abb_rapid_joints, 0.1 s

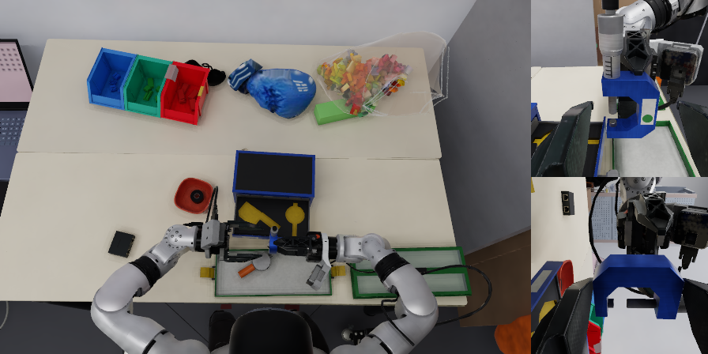R joints -61 -63 68 11 -40 -52 -39, 250 -16 158, 0 100 1, -2 -1 100, 54. L joints -66 70 -82 -2 -81 -29 -54, 253 29 175, 1 -100 1, -100 -1 -1, 53. Camera 63 20 1018, 37 0 -93, 3 -100 2
T_ROB_R: MoveAbsJ [-61.1,-63.1,68.4,10.6,-39.9,-52.1,-38.7], vmax, fine, tool0;
T_ROB_R: g_MoveTo 53.9;
T_ROB_L: MoveAbsJ [-65.7,70.0,-82.0,-1.6,-81.1,-29.0,-53.8], vmax, fine, tool0;
T_ROB_L: g_MoveTo 52.6;

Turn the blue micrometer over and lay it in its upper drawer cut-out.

T_ROB_R: g_MoveTo 13.4;
T_ROB_L: MoveAbsJ [-66.4,68.9,-82.1,-2.5,-80.1,-28.1,-51.1], vmax, fine, tool0;
T_ROB_L: g_MoveTo 52.4;
